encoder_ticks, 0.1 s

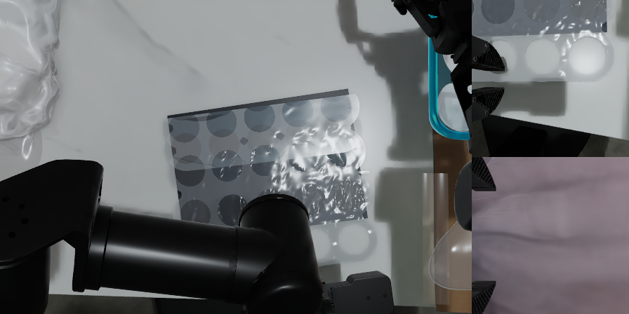R joints 0 -9 4 -90 -10 10 5, 583 -217 201, 95 16 -28, 16 -99 -3, 105. L joints -48 7 -106 -92 93 68 50, 120 -29 31, 0 0 -100, -99 -14 0, 21. Camera 298 -2 856, 0 6 -100, 1 -100 -6
2043,1941,2093,1027,1938,2166,2110,105,1504,2129,838,996,3102,2825,2618,21

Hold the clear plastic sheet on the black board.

2043,1941,2093,1027,1938,2166,2110,105,1504,2129,838,996,3102,2825,2618,22
